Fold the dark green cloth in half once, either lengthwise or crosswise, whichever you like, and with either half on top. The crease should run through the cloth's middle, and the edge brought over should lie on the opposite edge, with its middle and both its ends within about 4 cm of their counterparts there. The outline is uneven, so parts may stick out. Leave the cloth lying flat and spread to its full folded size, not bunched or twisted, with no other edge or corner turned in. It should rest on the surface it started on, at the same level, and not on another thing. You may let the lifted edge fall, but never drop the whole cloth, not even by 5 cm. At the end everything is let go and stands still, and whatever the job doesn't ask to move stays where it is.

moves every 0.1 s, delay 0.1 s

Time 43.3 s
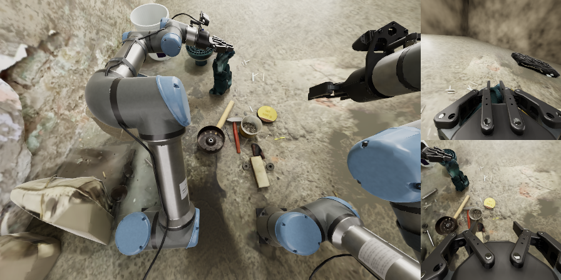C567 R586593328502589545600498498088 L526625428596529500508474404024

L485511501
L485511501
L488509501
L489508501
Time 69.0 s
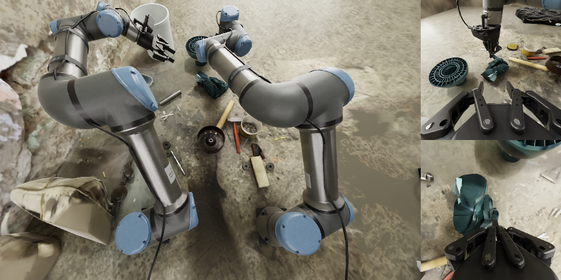C567 R516668433494600505567500574001 L454638429577564503503500400057

hold
hold
hold
R499501494
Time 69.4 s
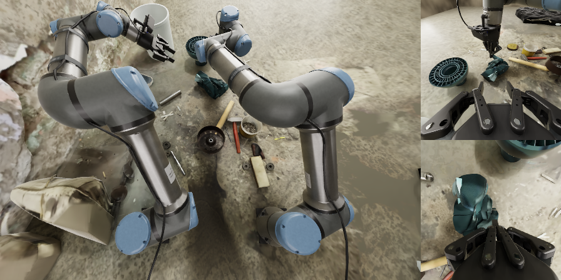C567 R516669433494600505567500574001 L454638429577564503503500400057

R497501488
R496499484
R495497484
R496497485
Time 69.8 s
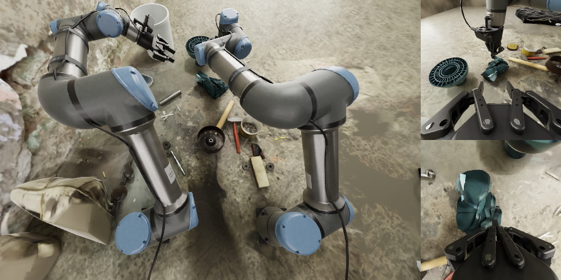C567 R515669430494600504567500574001 L454638429577564503503500400057

R495498485
R495498485
R495498484
R495498484
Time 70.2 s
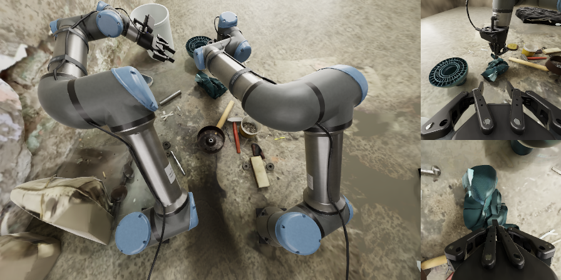C567 R514669424494600504567500574001 L454638429577564503503500400057

R496498486
R495501487
R494504487
R493506487
